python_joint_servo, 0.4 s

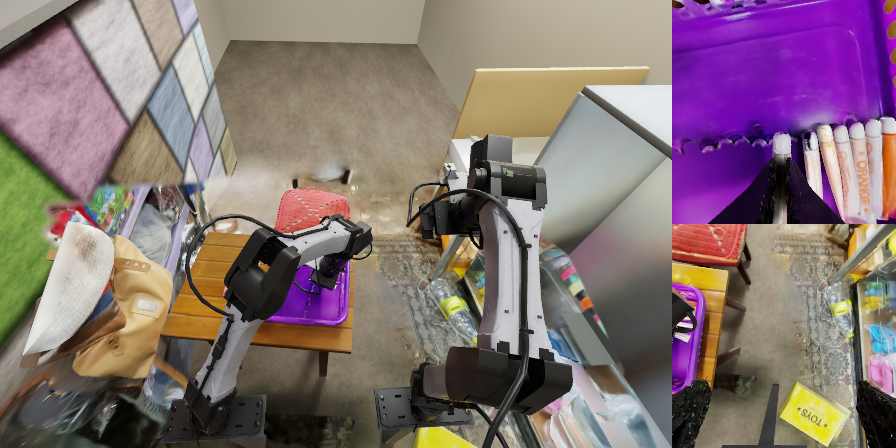R joints -14 78 98 -85 -6 -12, 276 -275 308, 43 0 -90, -1 -100 -1, 94. L joints -44 130 99 -70 -19 -118, 321 3 29, 10 36 -93, 95 -30 -1, 9. Camera -125 -19 810, 64 -4 -76, -5 -100 1
right.servo_j([-0.240, 1.359, 1.711, -1.479, -0.099, -0.209])
right.gripper.move(0.094)
left.servo_j([-0.760, 2.266, 1.734, -1.218, -0.333, -2.059])
left.gripper.move(0.009)

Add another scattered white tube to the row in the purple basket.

left.servo_j([-0.768, 2.299, 1.742, -1.198, -0.338, -2.078])
left.gripper.move(0.003)
